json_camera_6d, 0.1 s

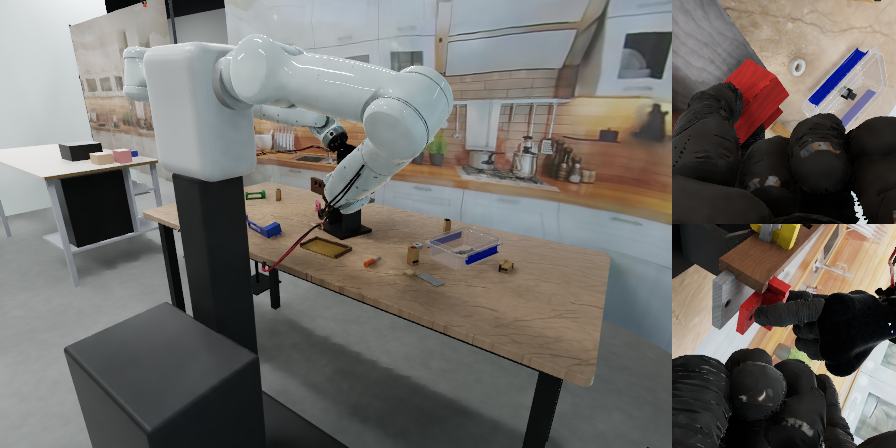R 41 -148 1085, -56 -32 77, -81 -1 -59, 69, tips -31 -110 196, -30 -195 196, 6 -121 123, 17 -127 123, 27 -118 106. L 68 -121 1217, 20 85 48, 58 29 -76, 15, tips 1 122 194, -8 153 198, 3 115 136, 20 117 137, 34 114 113. Camera 485, 0 -94 -34
{"right": {"position": [0.041, -0.148, 1.085], "rotation": [-0.194, 0.948, 0.251, -0.806, -0.009, -0.592], "gripper": 0.069, "thumb": [-0.031, -0.110, 0.196], "index": [-0.030, -0.195, 0.196], "middle": [0.006, -0.121, 0.123], "ring": [0.017, -0.127, 0.123], "little": [0.027, -0.118, 0.106]}, "left": {"position": [0.068, -0.121, 1.217], "rotation": [0.788, -0.433, 0.438, 0.581, 0.289, -0.761], "gripper": 0.015, "thumb": [0.001, 0.122, 0.194], "index": [-0.008, 0.153, 0.198], "middle": [0.003, 0.115, 0.136], "ring": [0.020, 0.117, 0.137], "little": [0.034, 0.114, 0.113]}}

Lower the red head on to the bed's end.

{"right": {"position": [0.042, -0.148, 1.085], "rotation": [-0.194, 0.948, 0.251, -0.806, -0.008, -0.591], "gripper": 0.070, "thumb": [-0.031, -0.110, 0.196], "index": [-0.030, -0.195, 0.196], "middle": [0.006, -0.121, 0.123], "ring": [0.017, -0.127, 0.123], "little": [0.027, -0.118, 0.106]}, "left": {"position": [0.068, -0.117, 1.218], "rotation": [0.790, -0.432, 0.436, 0.580, 0.291, -0.761], "gripper": 0.000, "thumb": [0.000, 0.122, 0.194], "index": [-0.009, 0.153, 0.198], "middle": [0.003, 0.115, 0.136], "ring": [0.020, 0.117, 0.137], "little": [0.033, 0.114, 0.113]}}
